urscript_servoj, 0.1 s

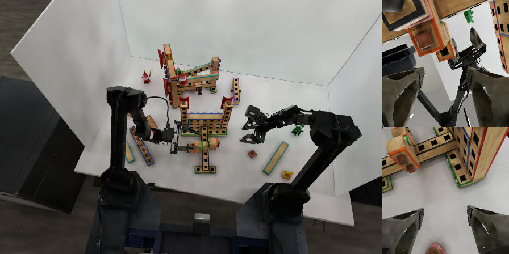R joints -5 10 43 54 49 -118, 299 -176 100, 5 60 -80, 95 -26 -14, 61. L joints -10 37 48 -99 83 -165, 248 34 112, -1 -99 -12, 94 -5 34, 55. Camera -197 31 996, 50 3 -87, 7 -100 1
servoj([-0.0862, 0.1805, 0.7562, 0.9404, 0.8576, -2.0650]) # right
rq_move(27) # right
servoj([-0.1705, 0.6503, 0.8416, -1.7215, 1.4520, -2.8780]) # left
rq_move(48) # left

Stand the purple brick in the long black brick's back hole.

servoj([-0.1150, 0.1986, 0.7338, 0.9372, 0.8340, -2.0358]) # right
rq_move(22) # right
servoj([-0.1426, 0.6390, 0.8449, -1.7056, 1.4475, -2.8605]) # left
rq_move(47) # left
